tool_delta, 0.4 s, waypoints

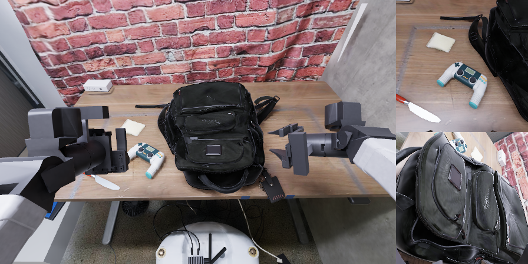R 222 440 372, -74 51 45, -13 -75 65, 51. L -232 407 280, -1 65 76, 100 -1 2, 74. Camera 632, -1 73 69, 100 2 0

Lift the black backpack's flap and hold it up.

R498491504502503503501 L500500500
